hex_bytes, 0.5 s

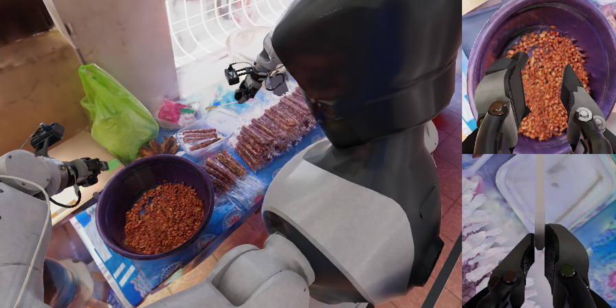R 34 696 823, -51 85 -15, -27 0 96, 8. L -335 557 398, 13 75 65, 87 -40 29, 26. Camera 814, 0 78 62, 100 0 0

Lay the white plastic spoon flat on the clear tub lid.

6428ED9907A380885FFE5800800800800800800C65
